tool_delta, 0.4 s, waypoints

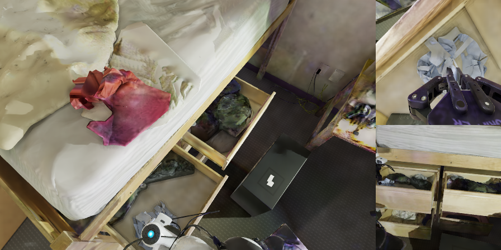R -141 1221 31, -1 100 -1, -97 -1 -25, 10. Camera 737, 0 88 48, 100 0 0

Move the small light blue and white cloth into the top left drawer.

R503502511501499502490
